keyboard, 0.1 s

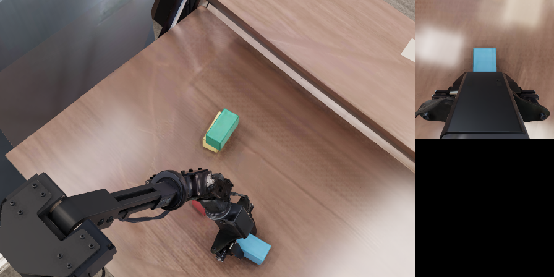R 53 802 231, 41 88 -26, -50 -2 -87, 28. Camera 829, 0 89 45, 100 0 0

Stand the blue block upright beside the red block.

> a1 r3 i2 e1 j3 x10
